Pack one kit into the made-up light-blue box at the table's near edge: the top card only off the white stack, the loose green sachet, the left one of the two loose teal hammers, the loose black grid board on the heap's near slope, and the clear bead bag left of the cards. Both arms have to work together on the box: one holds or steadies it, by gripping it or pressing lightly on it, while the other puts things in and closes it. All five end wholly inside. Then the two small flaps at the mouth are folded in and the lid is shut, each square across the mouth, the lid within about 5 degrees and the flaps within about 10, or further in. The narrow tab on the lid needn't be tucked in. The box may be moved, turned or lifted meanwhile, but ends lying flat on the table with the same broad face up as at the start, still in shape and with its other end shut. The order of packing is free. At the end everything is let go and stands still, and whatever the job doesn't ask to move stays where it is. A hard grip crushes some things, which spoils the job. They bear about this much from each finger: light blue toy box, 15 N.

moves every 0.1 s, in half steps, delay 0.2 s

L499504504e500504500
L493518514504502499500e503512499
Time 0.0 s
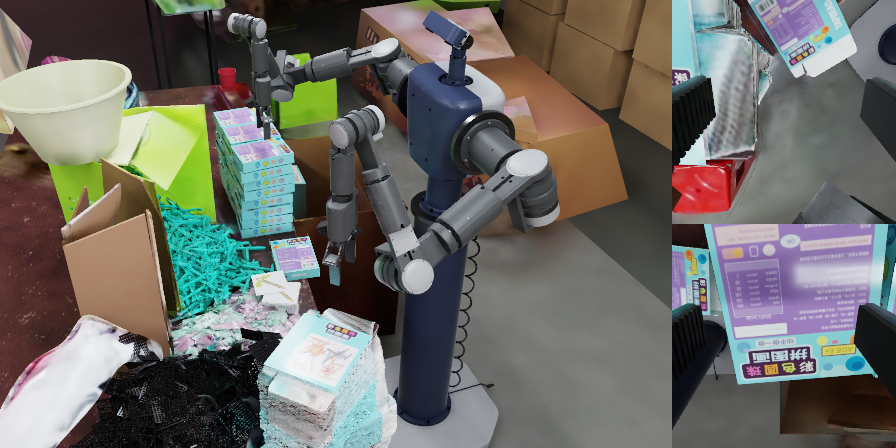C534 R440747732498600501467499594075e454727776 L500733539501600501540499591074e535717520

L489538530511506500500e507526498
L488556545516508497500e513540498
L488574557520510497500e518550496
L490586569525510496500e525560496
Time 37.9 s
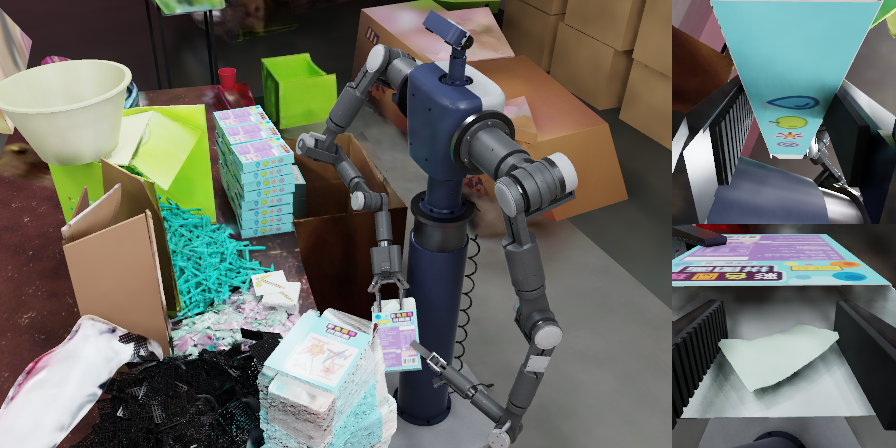C534 R538841627506567426402520509057e493779763 L552851606428477566479417448035e625791557

R502504494500500500514
R501500498500500500512
R500500500500500500509
hold
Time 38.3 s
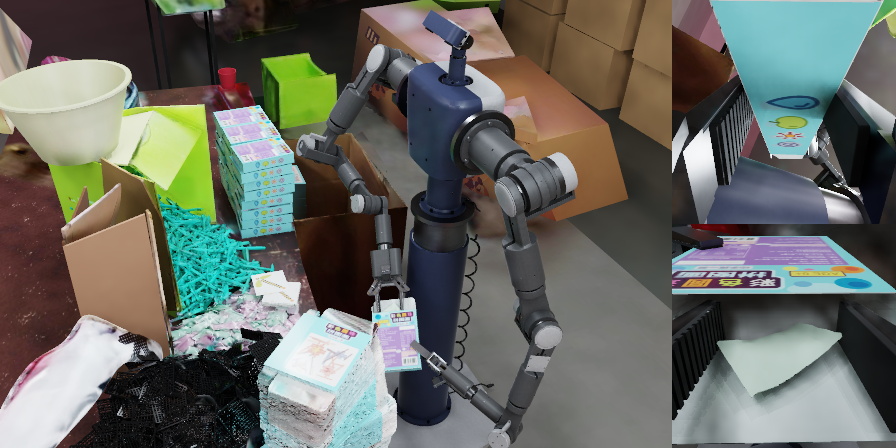C534 R537843626506566426402519509063e493779761 L552851606428477566479417448035e625791557

hold
hold
hold
R501492509
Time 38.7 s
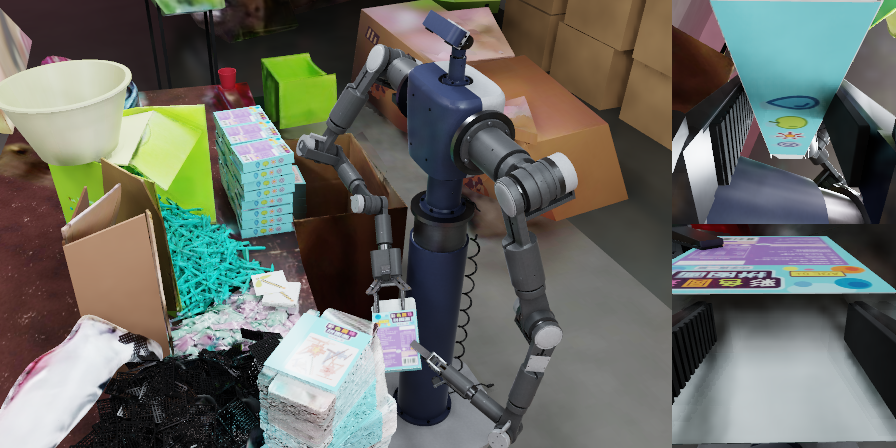C534 R537843626506566426402519509067e493779761 L552851606428477566479417448035e625791557

R500484519
R498482523e481488512
R498484525e481486512
R496480516
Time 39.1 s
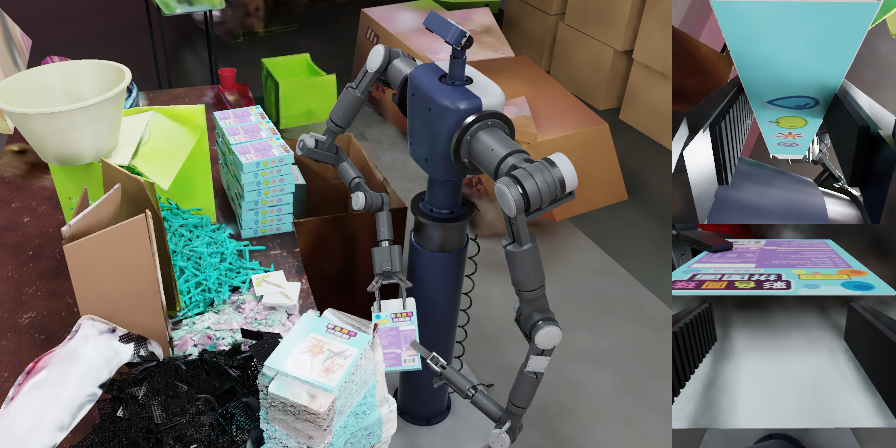C534 R538840627507566425402520509067e493779762 L552851606428477566479417448035e625791557

R497476508
R499472504
R497472501500500500460
R496472501500500500460
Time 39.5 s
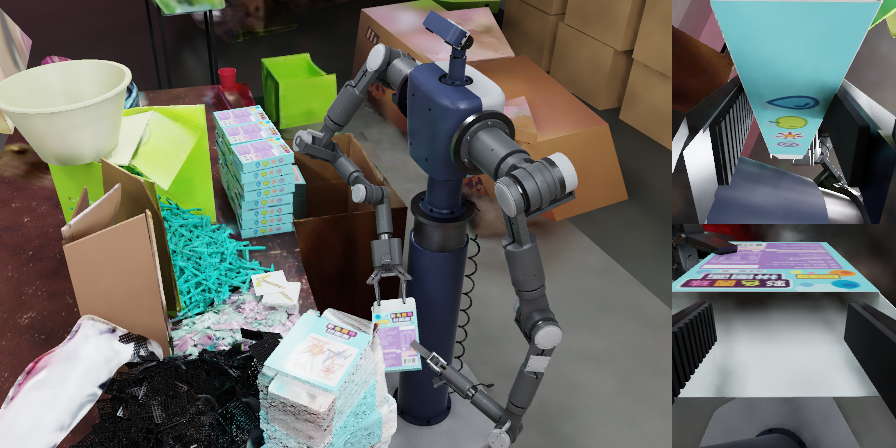C534 R538836630506566425402519508067e490777764 L552851606428477566479417448035e625791557

R496474501500500500466
R498486499500500500485e484488490
R498496499e488490492
hold
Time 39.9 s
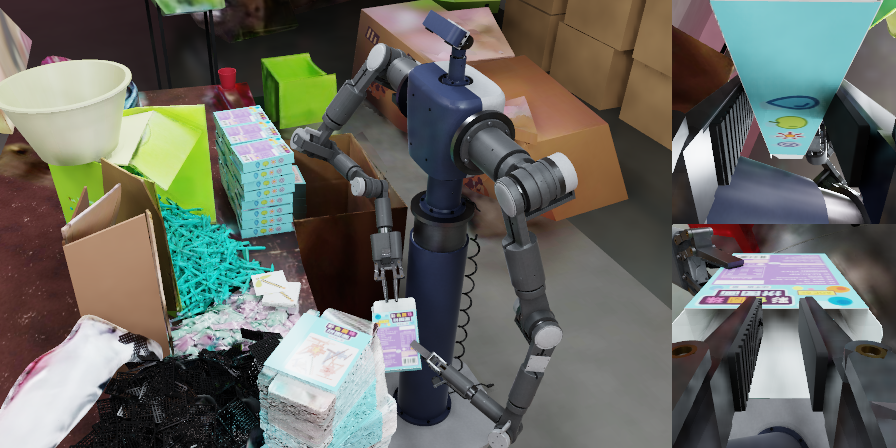C534 R537831631507567426402519509020e488775763 L552851606428477566479417448035e625791557

hold
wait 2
L478510496494504500500e487500489
L431534486477514500500e463498466
L396544469463518502500e449492448
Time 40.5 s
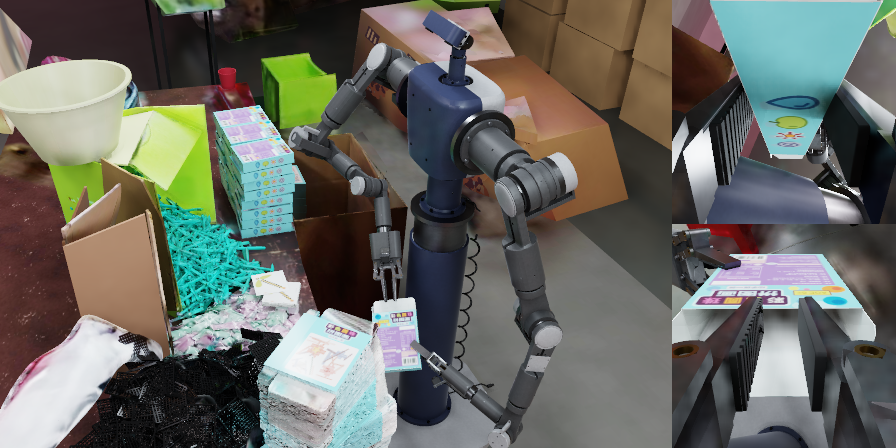C534 R537830631506567426402519509020e486774763 L551851606428478566479417449035e624791556

L410528468470512502500e461492454
L461508484487506502500e485494478
L495500496
hold
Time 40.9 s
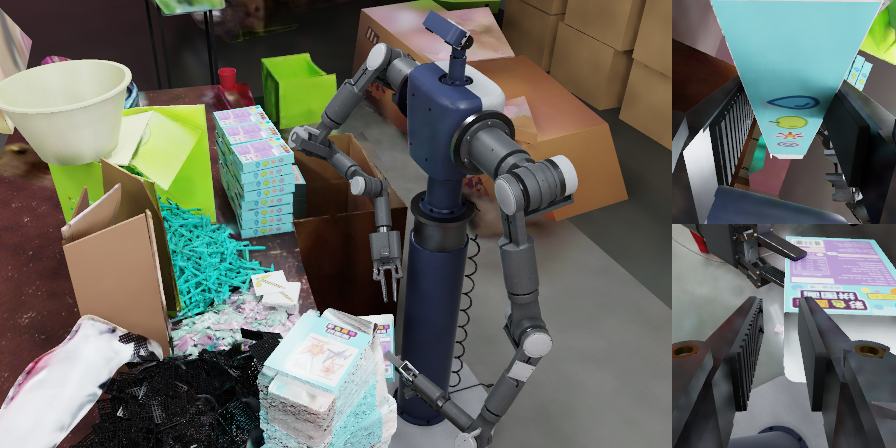C534 R537830631506567426402519509020e486774763 L534858601434491575476408468035e616790549

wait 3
R490498486495500507500e505504498
R461490450486498521500e514510490
R427480412478494537500e522516480
R402472393474492550500e528520474
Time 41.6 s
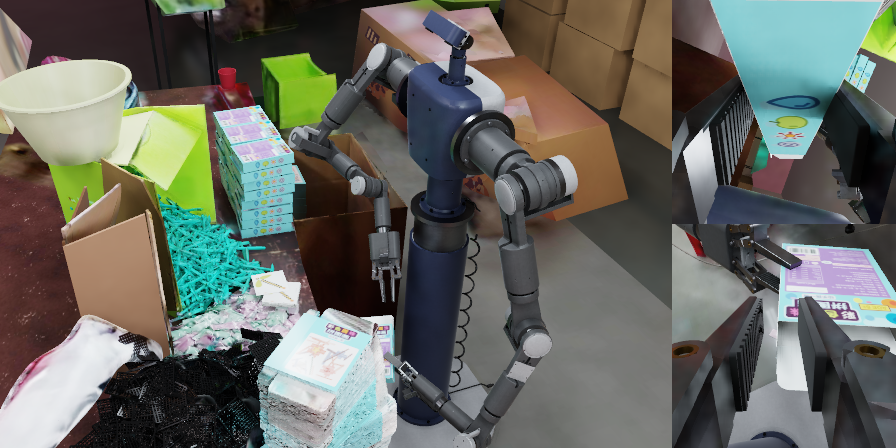C534 R534829628503564424401514508020e487775762 L534858601435492575476408469035e616790549

R394468392475492559500e536522470
R398470404478492560500e539522469
R415478423484492556500e535520472
R438488448492496546500e528514476
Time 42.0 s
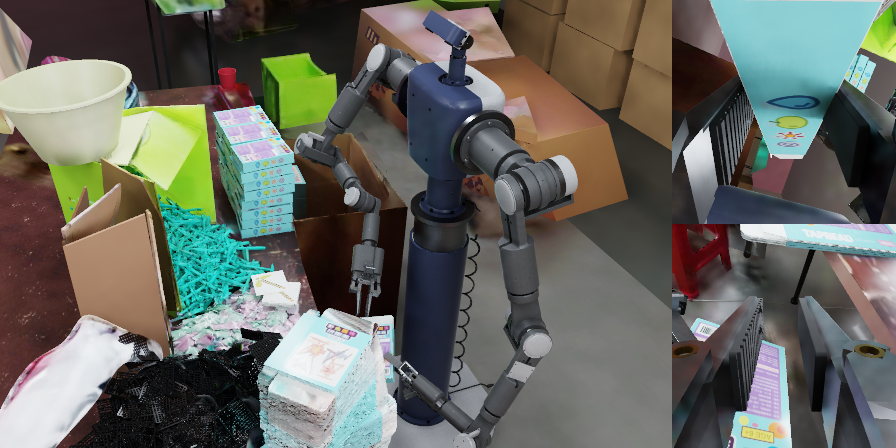C534 R512823606486546412404474501020e492778756 L534858601435492575476408469035e616790549

R466494471497498526500e519510483
R491498488497498508500e508504494
hold
hold
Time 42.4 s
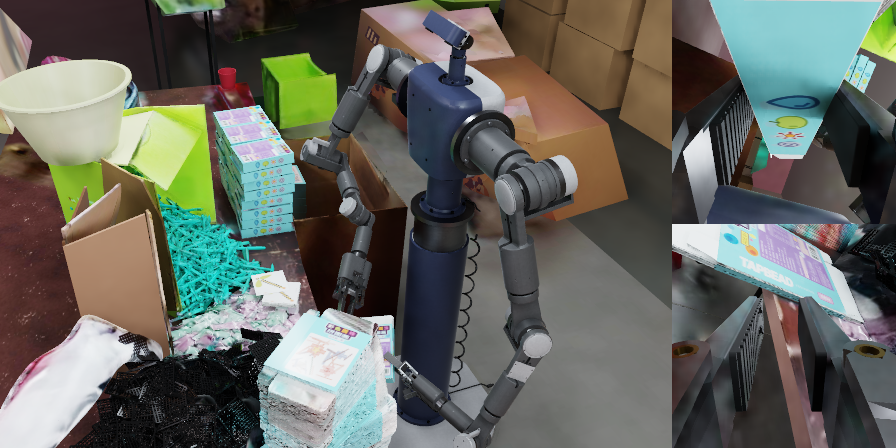C534 R501820596478535409415447500020e497781752 L534858601435492575476408469035e616790549

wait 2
R487494489499500508500e499498491
R449480465498496529500e497494473
R413464435498494552500e493490453
R387452419498494570500e494484434
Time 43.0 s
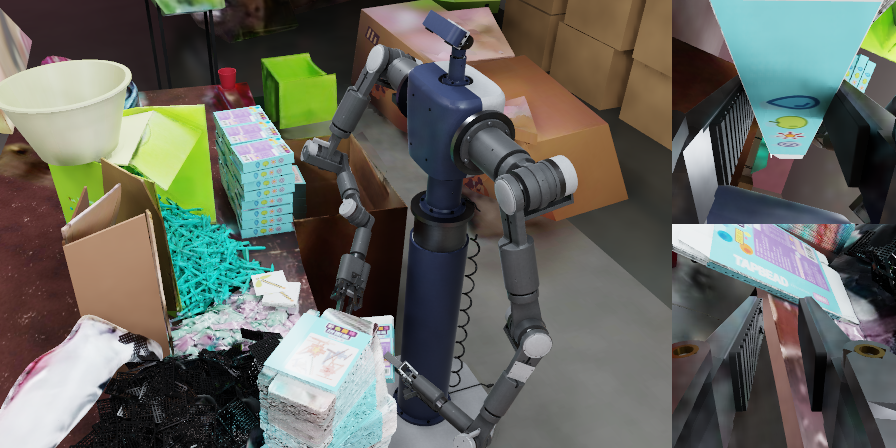C534 R497819593476532408421439499020e498781749 L534858601435492575476408469035e616790549

R387448413503490580500e495478426
R396454416508488577500e495476424
R417462428510490567500e497474431
R440476447509492552500e499478444
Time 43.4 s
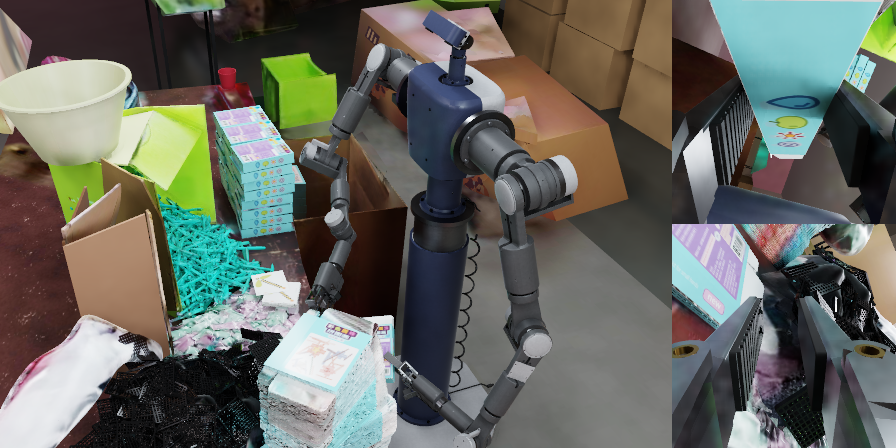C534 R476811578469520407461408493020e497778738 L534858601435492575476408469035e616790549

R469488468507494532500e499486466
R486494486502498511500e498494487
R497496497
hold
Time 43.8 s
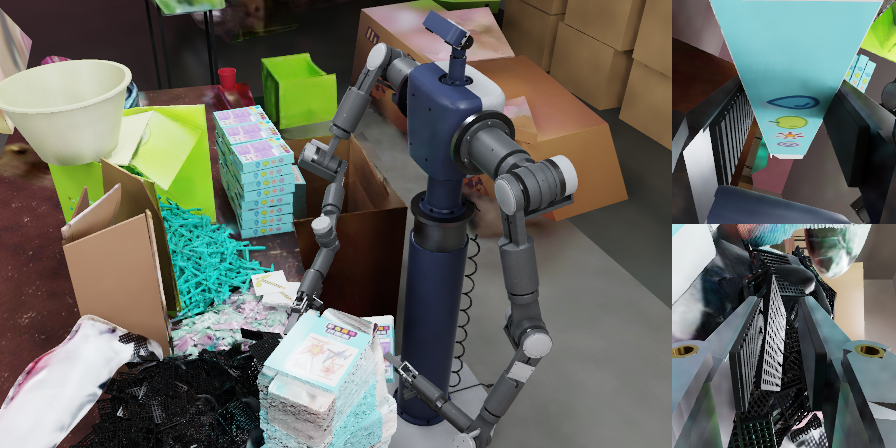C534 R466807568469515406494401486020e497774728 L534858601435492575476408469035e616790549

hold
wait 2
R497490501505502498500
R493478502510504495500
R492466497511502500500
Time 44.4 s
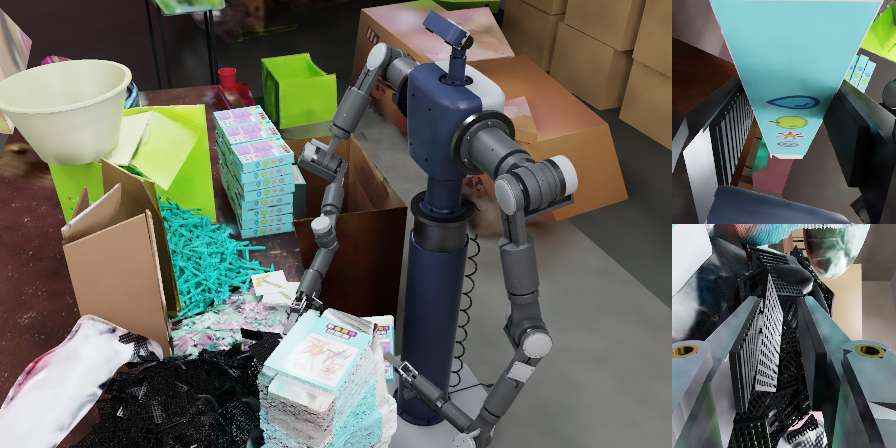C534 R465807568469516406493401486020e495773728 L534858601435492575476408469035e616790549

R492472497506500502500
R488480498506500500500
R477484498509502499500
R474478495507502498500
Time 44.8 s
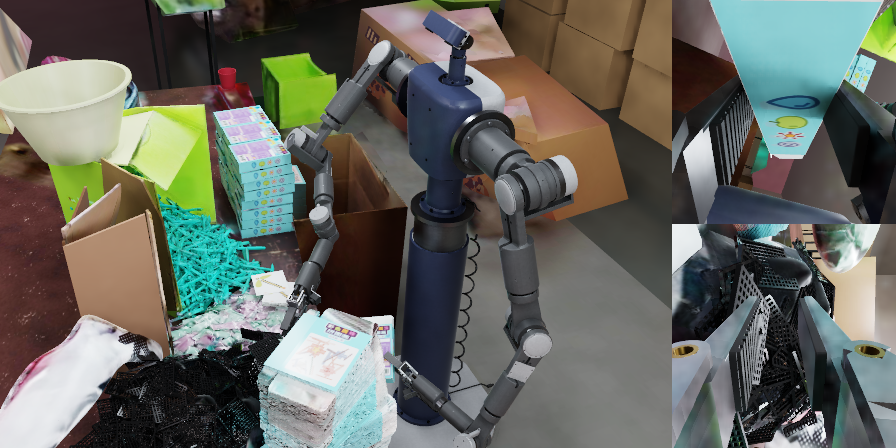C534 R464802568467523408490403479020e483762725 L534858601435492575476408469035e616790549

R474480497507502498500
R480484497506502500500
R486490497
R490496499503500499500
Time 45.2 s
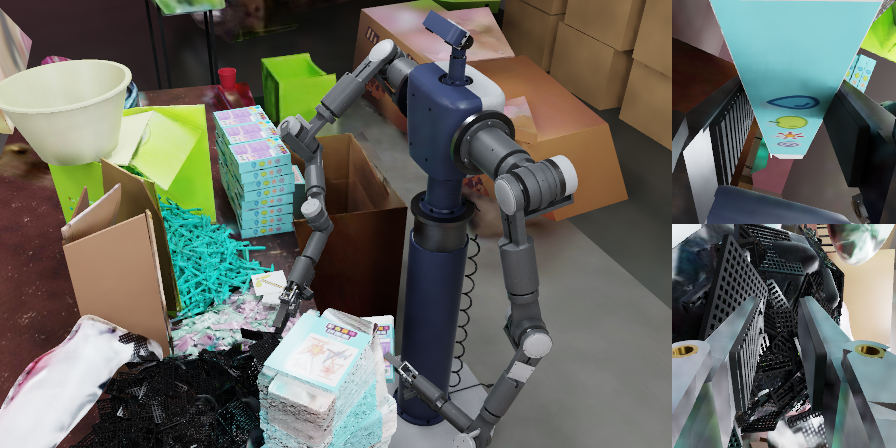C534 R458799568466529410488404474020e476753723 L534858601435492575476408469035e616790549

R489502500504500499500
R490498499504500501500
R492498499e501500498
R494500498503502499500e503504499
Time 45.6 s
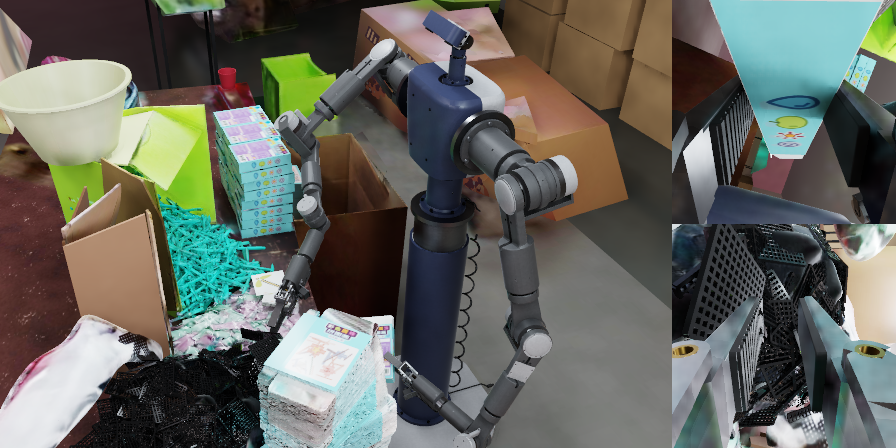C534 R456799568466531411487405471020e474749722 L534858601435492575476408469035e616790549

R494502500
R496500501
R496500501
R494502500503500499500
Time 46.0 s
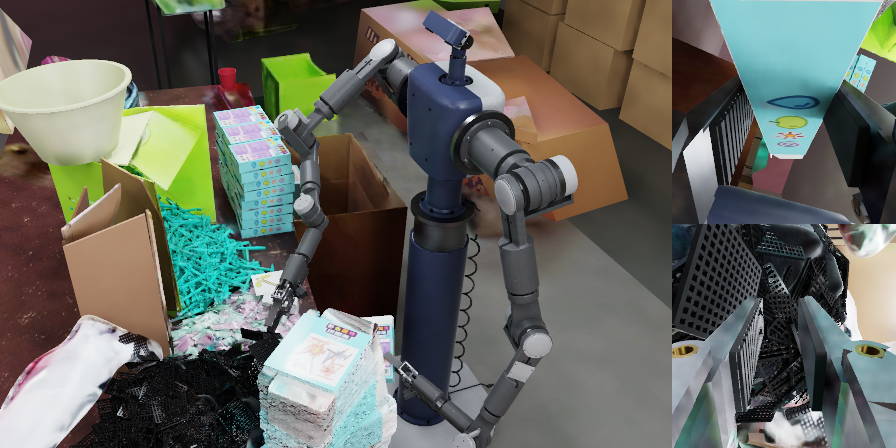C534 R454798568465533412487405470020e474748721 L534858601435492575476408469035e616790549

R494502500
R494498498
R496500499502500501500
R496500501
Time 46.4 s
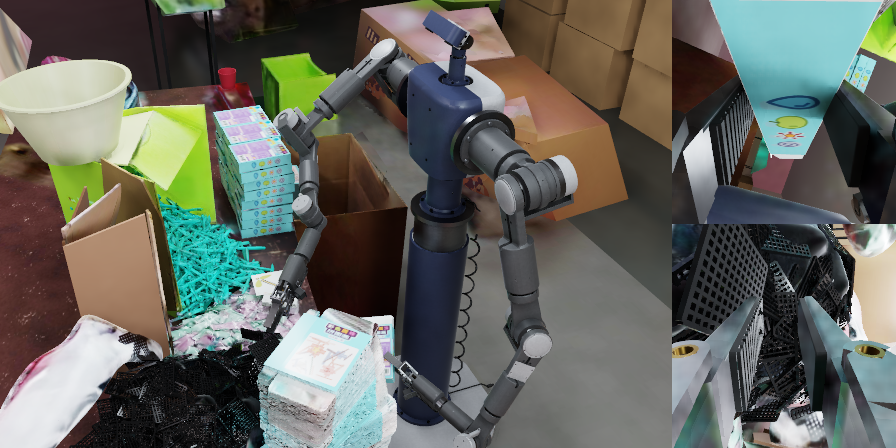C534 R453799568465534413486406469020e473747721 L534858601435492575476408469035e616790549

R496498499502502501500
R496500501
R496500499503500499500
R496502501
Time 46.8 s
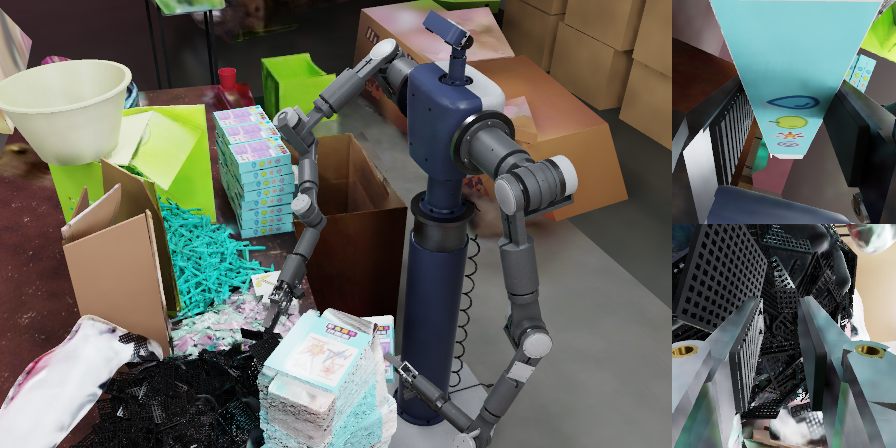C534 R453799568464535413485406468020e473746720 L534858601435492575476408469035e616790549

R496498499e505510504
Re507514505
hold
hold
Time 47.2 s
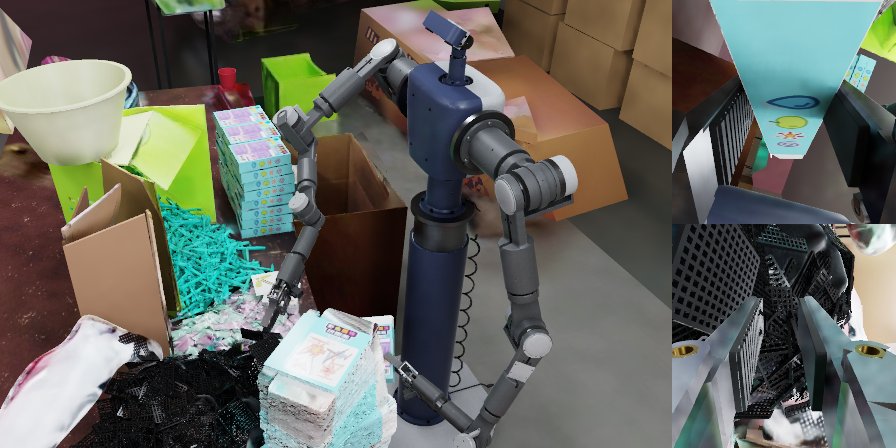C534 R452798567464536414487407467020e473745719 L534858601435492575476408469035e616790549

hold
hold
hold
R498510495
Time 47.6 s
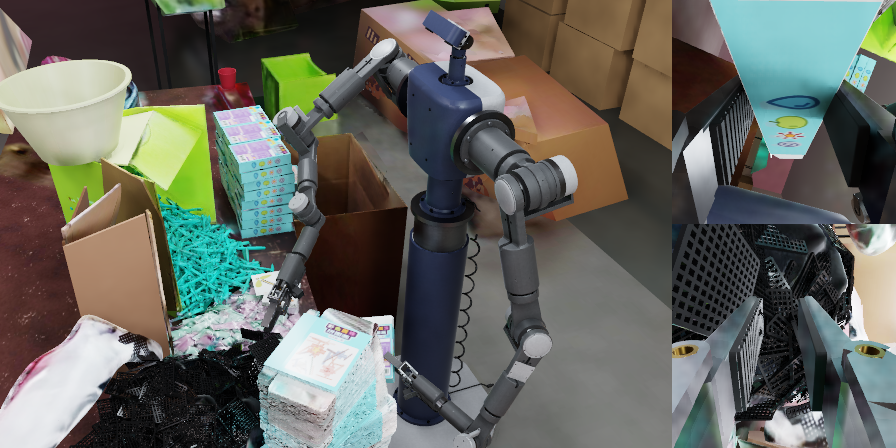C534 R452798567465536414486407467020e473746719 L534858601435492575476408469035e616790549

R497520490
R498526489
R498526487
R499520491
R499514497
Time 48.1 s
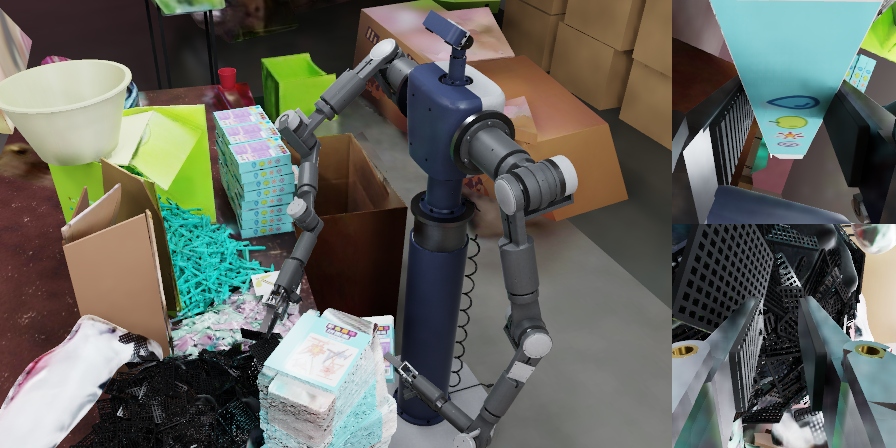C534 R450802566464536414486407467020e475747718 L534858601435492575476408469035e616790549

R501510498
R501512498
R500514500
R502508501
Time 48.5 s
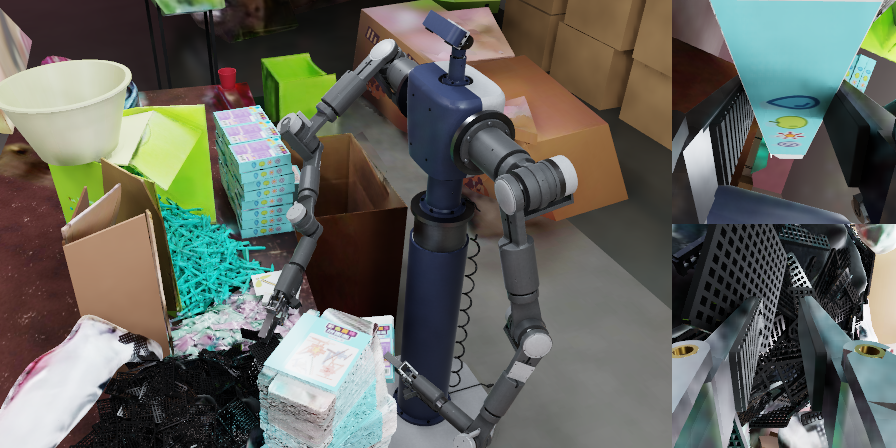C534 R450805565464536414486407467020e477749716 L534858601435492575476408469035e616790549

R504502501
R513502505e507520511
R524504509e509526516
R530504511
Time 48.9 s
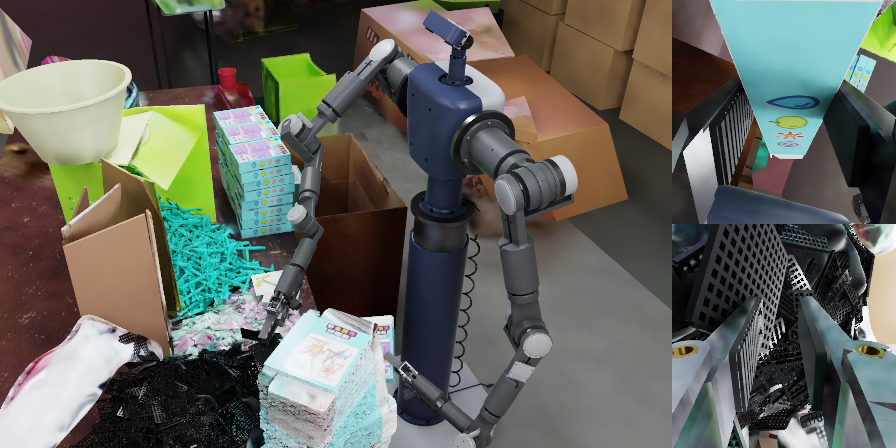C534 R451805564464535414487406467020e478750717 L534858601435492575476408469035e616790549

R522502510
R511502504
R504502501
R501490503
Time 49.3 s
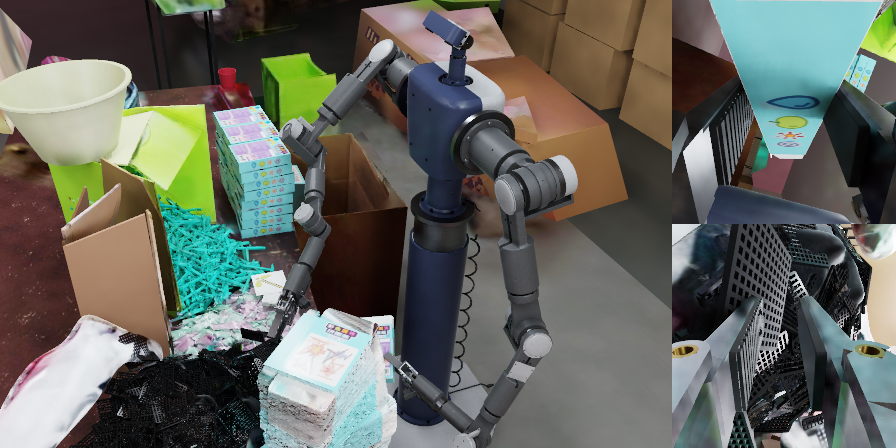C534 R456805566465535413487406467020e479754718 L534858601435492575476408469035e616790549

R502478501
R498484499
R504494512492498506500
R507496522482500508500e542578549
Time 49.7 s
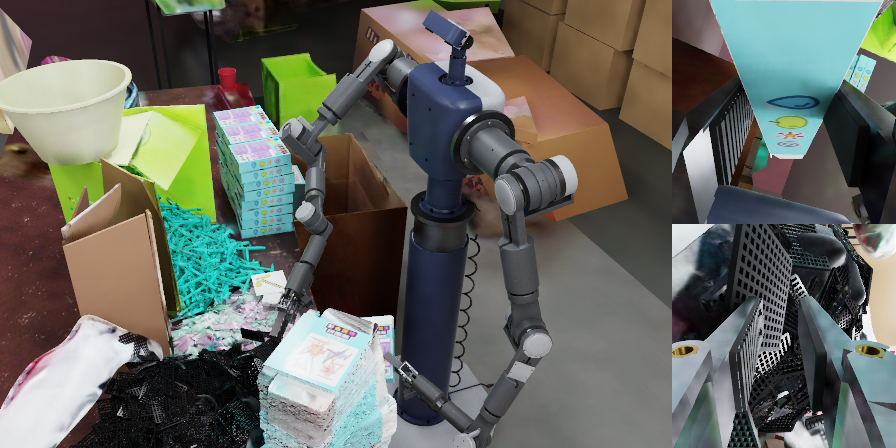C534 R457804566465536414485407467020e480756721 L534858601435492575476408469035e616790549

R510508525484502503500e551582546
R510512525487502502500
R509508522486500503500
R509510522486500503500
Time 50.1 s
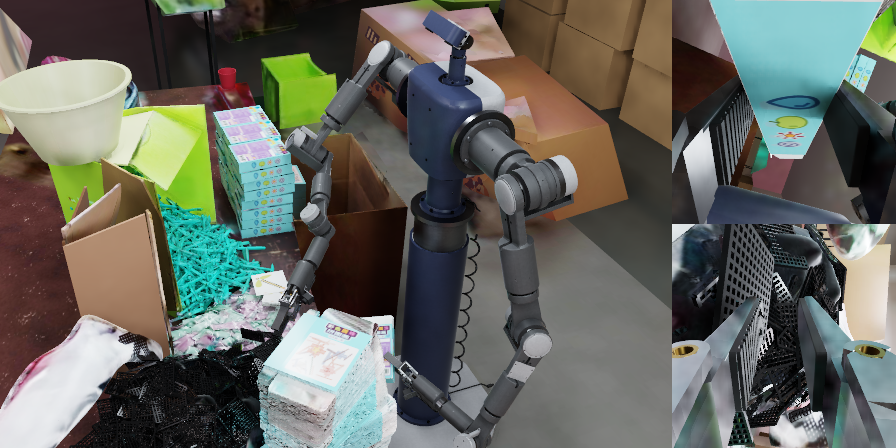C534 R458802569463524410491403478020e485764726 L534858601435492575476408469035e616790549

R500500500500500500500
R500500500
R504504499
hold
